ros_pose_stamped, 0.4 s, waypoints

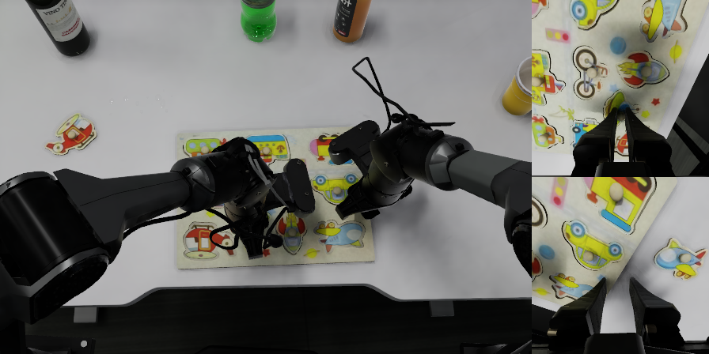R 252 -163 18, 0 0 -100, 52 -85 0, 34. L 222 29 19, 0 0 -100, -98 -19 0, 12. Camera 5 1 853, 32 0 -95, 0 -100 0
right_pose: {position: {x: 0.2521, y: -0.1629, z: 0.0178}, orientation: {x: 0.962, y: 0.273, z: -0.002, w: 0.000}}
right_gripper: {position: 0.0336}
left_pose: {position: {x: 0.2222, y: 0.0286, z: 0.0188}, orientation: {x: 0.773, y: -0.634, z: -0.002, w: 0.001}}
left_gripper: {position: 0.0118}

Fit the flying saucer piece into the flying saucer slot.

right_pose: {position: {x: 0.2510, y: -0.1626, z: 0.0240}, orientation: {x: 0.963, y: 0.270, z: -0.004, w: 0.001}}
left_pose: {position: {x: 0.2218, y: 0.0285, z: 0.0270}, orientation: {x: 0.774, y: -0.634, z: -0.002, w: 0.001}}
left_gripper: {position: 0.0342}
